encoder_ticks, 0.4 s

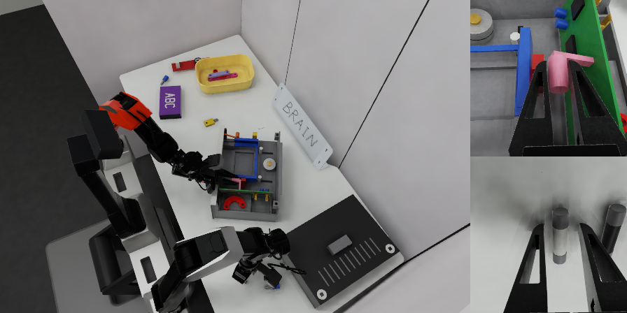R joints -6 110 -60 41 -1 57, 253 -358 18, 0 0 -100, -87 -50 0, 23. L joints -62 125 -80 -18 30 -14, 326 -112 137, 79 -48 -38, -52 -86 -1, 14. Camera 107 -571 1157, 23 45 -86, 90 -45 0
1975,3295,1369,2515,2041,2700,23,1348,3476,1136,1847,2390,1890,14

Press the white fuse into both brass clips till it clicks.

1976,3301,1378,2503,2041,2701,24,1348,3476,1136,1847,2390,1890,0
